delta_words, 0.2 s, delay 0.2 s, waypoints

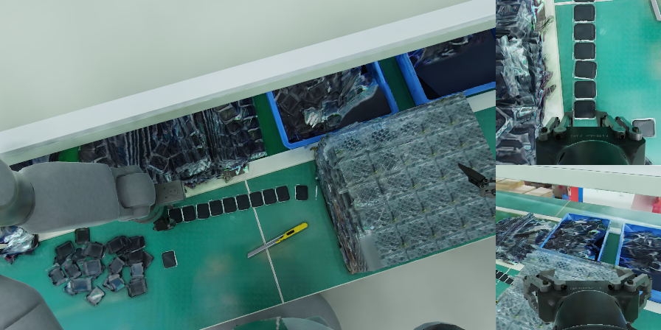R 419 828 253, -45 58 67, 82 -3 58, 102. L -180 1144 178, 13 99 2, 21 0 -98, 35. Camera 1157, 0 97 26, 100 0 0

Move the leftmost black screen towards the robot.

L right 2 up 21 away 1 tipaway 0 close 11
